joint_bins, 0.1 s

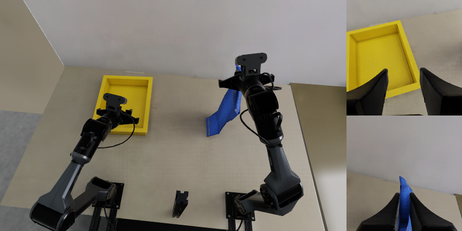R joints 33 84 -114 -25 69 14, 353 -182 501, 87 4 -48, 12 -98 14, 12. L joints -16 56 -56 6 46 -5, 283 233 299, 75 -13 -65, -17 -99 0, 42. Camera -139 12 1032, 50 3 -87, 9 -100 2

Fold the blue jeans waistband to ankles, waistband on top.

124 127 130 129 128 125 0 128 128 128 128 128 128 109
